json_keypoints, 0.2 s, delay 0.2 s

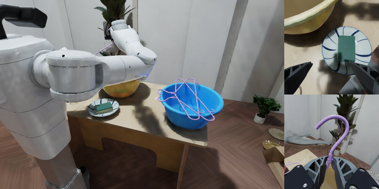R 671 80 409, 73 60 -33, 66 -75 8, 14. L 394 131 142, 33 -27 -90, -65 -76 0, 78. Camera -286 -516 637, 79 33 -51, 38 -92 0
{"right": {"points": [583.6, 7.4, 448.7, 659.3, 92.5, 407.3, 681.9, 66.9, 410.0]}, "left": {"points": [355.0, 163.4, 251.0, 362.4, 93.3, 142.2, 426.0, 167.8, 142.6]}}

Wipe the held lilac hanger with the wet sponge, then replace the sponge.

{"right": {"points": [579.2, 12.8, 442.8, 651.5, 101.5, 405.4, 664.4, 86.9, 401.0]}, "left": {"points": [347.1, 135.3, 229.6, 351.6, 65.0, 120.6, 417.9, 138.3, 120.9]}}
